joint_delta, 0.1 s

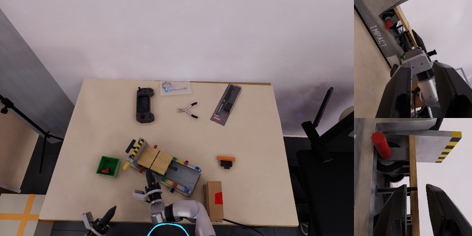R joints -85 4 94 13 39 76 -55, 333 120 106, 93 35 -10, 6 14 99, 21. L joints 33 39 36 -8 -99 50 -47, 172 243 122, 85 -52 5, -20 -23 95, 24. Camera 67 -24 1099, 48 3 -88, 5 -100 -1

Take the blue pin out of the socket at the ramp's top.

R494408452329524516469501 L451490483482572478452500
